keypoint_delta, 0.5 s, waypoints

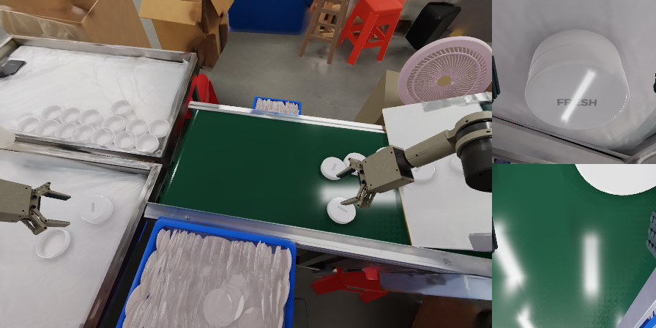R 269 564 237, -36 93 5, -6 3 -100, 75. L -509 593 184, 33 94 11, -37 1 93, 74. Base. Head 0 60. Camera 637, 0 87 50, 100 0 0

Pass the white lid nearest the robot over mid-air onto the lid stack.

R566525463497501498494495489 L500500500499500504502500496 B500500498 E500500
